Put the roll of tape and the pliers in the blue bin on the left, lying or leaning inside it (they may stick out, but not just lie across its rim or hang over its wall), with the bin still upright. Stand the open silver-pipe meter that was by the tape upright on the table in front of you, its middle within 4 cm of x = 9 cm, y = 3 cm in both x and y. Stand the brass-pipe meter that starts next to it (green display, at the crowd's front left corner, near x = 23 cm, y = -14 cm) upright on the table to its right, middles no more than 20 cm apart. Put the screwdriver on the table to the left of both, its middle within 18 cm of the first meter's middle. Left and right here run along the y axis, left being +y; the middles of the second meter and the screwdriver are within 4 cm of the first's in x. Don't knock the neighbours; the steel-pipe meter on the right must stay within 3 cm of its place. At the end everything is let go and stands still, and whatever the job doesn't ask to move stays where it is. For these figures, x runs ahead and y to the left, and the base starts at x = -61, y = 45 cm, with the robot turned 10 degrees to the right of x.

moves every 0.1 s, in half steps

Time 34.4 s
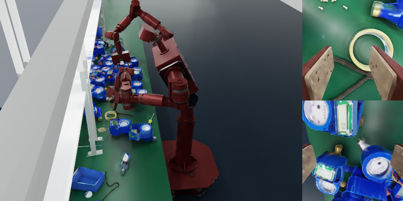C534 R444770762516599502402516491074e465670818 L430797665477595480435500576035e462724610 E500565

L500500500
hold
hold
L500522500
L498546498
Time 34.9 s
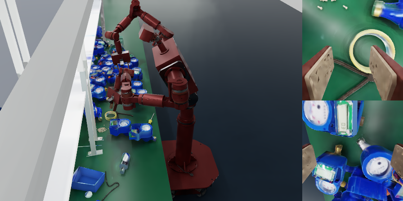C534 R444770762516599502402516491074e465670818 L430800665477595480435500576035e463726611 E500565

L498562498
L498570498
L500558498
L502544498
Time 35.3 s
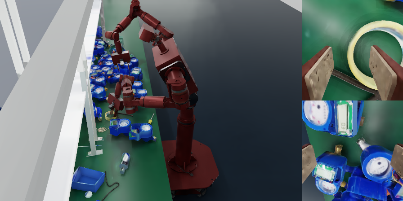C534 R444770762516599502402516491074e465670818 L429813665477595480434500575035e465733612 E500565

L500538498
L500536500
L500520500500500500465
L500504498500500500465
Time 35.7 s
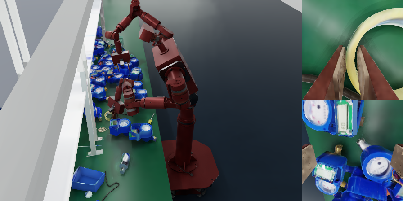C534 R444770762516599502402516491074e465670818 L429819664477595479434500575010e466736612 E500565

L500500500500500500490
L500500500500500500491
L500500500500500500491
L500466500
L502430500
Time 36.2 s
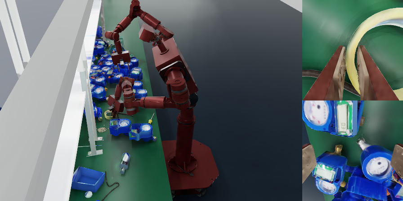C534 R444770762516599502402516491074e465670818 L429814665477595480435500576010e465734612 E500565

L498418500
L498420500
L498454498
L500490500
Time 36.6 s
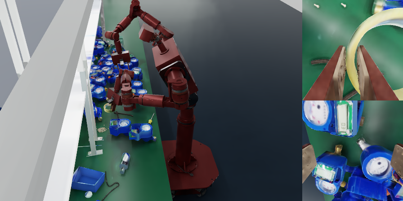C534 R444770762516599502402516491074e465670818 L429801665476595480435500576010e462726610 E500565

hold
hold
L501470488502498496491
L504442478504496494491
L507416462509494493491
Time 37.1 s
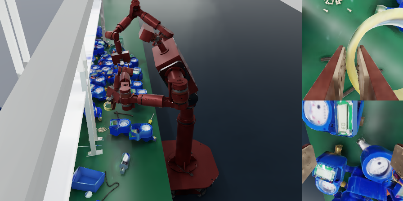C534 R444770762516599502402516491074e465670818 L430793662480596482433500575010e460723605 E500565

L510398449511492491491
L509422418506492495491
L511452395504492496491
L512478383502490496491e494492379
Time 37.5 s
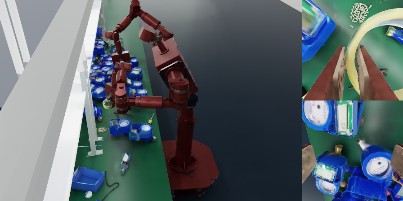C534 R444770762516599502402516491074e465670818 L433778643485598486429499570010e457718584 E500565

L510496378502490498491e504502378
L510500376502492498491
L512502377502492498491
L512500379502492498491
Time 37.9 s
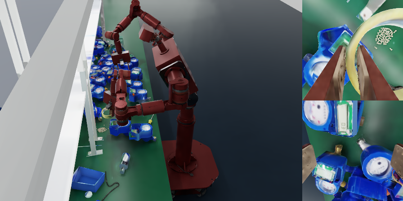C534 R444770762516599502402516491074e465670818 L435778617487598487425499566010e460719559 E500565

L512500377502490498491
L512502377502490498491
L512502377502492498491
L512500379502492498491
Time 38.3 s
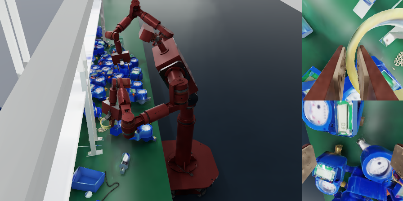C534 R444770762516599502402516491074e465670818 L438778590489599488421499561010e472722535 E500565

L514500379502490498491
L514500379502490498491
L512502379502490498491
L506504378502490498491e579514436
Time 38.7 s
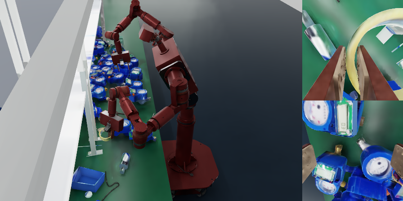C534 R444770762516599502402516491074e465670818 L440778564491599489418499557010e488723518 E500565

L500506378504490498491e574514448
L488514379500488498491
L478518382494484502491
L461522388490482505491
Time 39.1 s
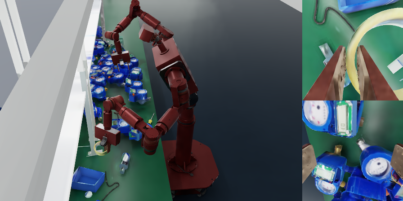C534 R444770762516599502402516490074e464670817 L436781537492599486412500548010e500725510 E500565

L447528395487482507491
L438532402485482507491
L432534406486484505491
L440530425490486505491
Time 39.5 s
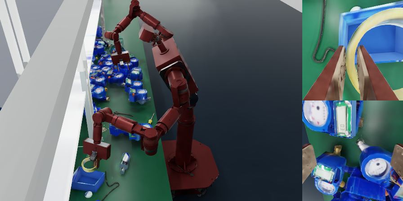C534 R444770762516599502402516490074e464670817 L424788515490596475406500535010e498726511 E500565

L451524439492488505491
L475512468494494501491
L494502495
hold
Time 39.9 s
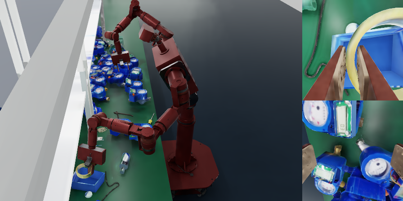C534 R444770762516599502402516490074e464670817 L419790509490595471405500532010e495726513 E500565

hold
hold
L493524513500502500491
L486548527
L492564521
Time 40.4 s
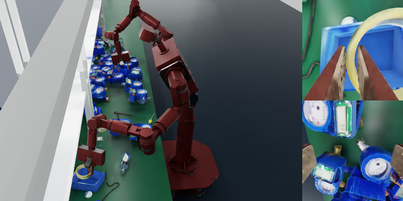C534 R444770762516599502402516490074e464670817 L417797512490595471405500532010e494729515 E500565

L497572508
L500570502
L500562500
L500552500
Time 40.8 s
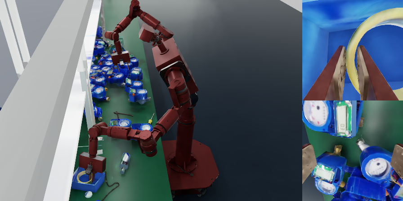C534 R444770762516599502402516490074e464670817 L417811513490595471405500532010e493734517 E500565

L500544502
L500522502500502500519
L502506500500502500519
L500500498500500500505
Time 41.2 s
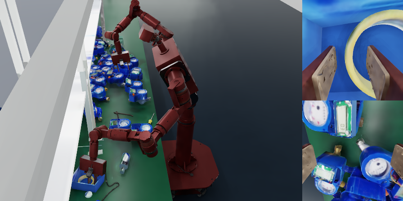C534 R444770762516599502402516490074e464670817 L417815513490595471406500533028e493735518 E500565

hold
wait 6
L502472500498500502500
L504442500496500502500
L504418500494500503500
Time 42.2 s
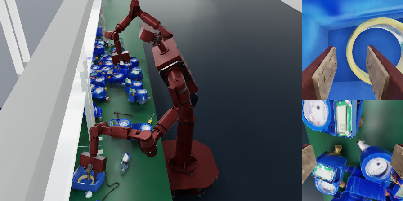C534 R444770762516599502402516490074e464670817 L417807514489594469406500534028e494733516 E500565

L506406501492500503500
L530416523500512498540
L554428547511526493540
L571446560517534489520
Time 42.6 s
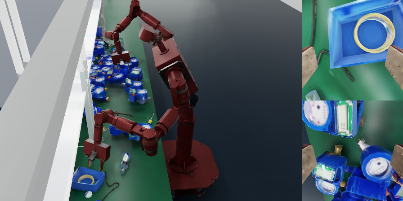C534 R444770762516599502402516490074e465670817 L425790522487596474412501547070e499727511 E500565

L583460569519536486506
L582464577519538484500
L577464583521542486500
L565470592519542488500
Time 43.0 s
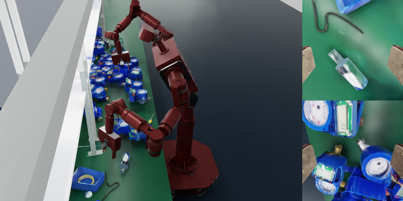C534 R444770762516599502402516490074e465670817 L442782539493599492430501572073e505725508 E500565

L552476603517544489500
L531482611508546497500
L516488614499546506500
L502494617497546508500
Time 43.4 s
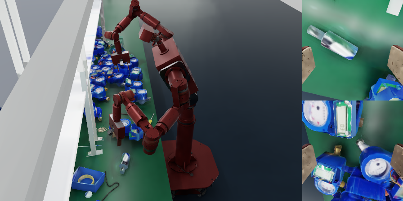C534 R444770761516599502402516490074e464670817 L449778563492600499459498591073e498725512 E500565

L492498620497544508500
L489498620497542508500
L487500619497542508500e421520575
L487502619497544508500e425524582
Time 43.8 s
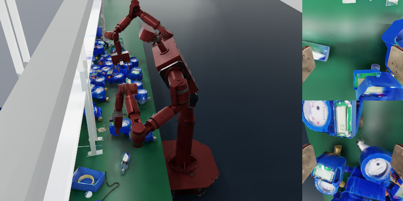C534 R444770762516599502402516490074e464670817 L447778589486599500491498600073e481727525 E500565

L489504622497544506500
L489504622501538508500
L489504622503532510500
L490506620503530512500
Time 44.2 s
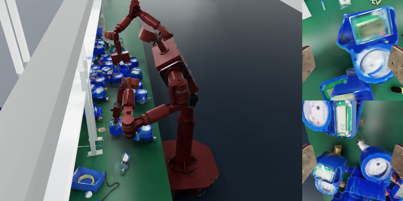C534 R444770762516599502402516490074e464670817 L444779615480598505519499598073e469729544 E500565

L492508620505528512500e464522587
L492510620507526513500e470524588
L492512620507526511500
L492510620505526510500
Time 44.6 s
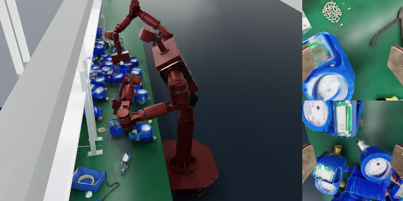C534 R444770762516599502402516490074e464670817 L442781641473595514538497592073e462732562 E500565

L493510620505526512500
L494520618507528515500
L494528616507532515500
L495554600505528512500
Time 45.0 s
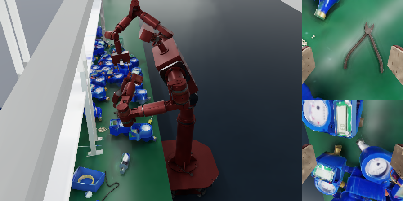C534 R444770762516599502402516490074e464670817 L440787666467591525558498581073e460734577 E500565

L495578582505524510500
L497574556505520508500
L499562536503516506500
L501534516502508502500
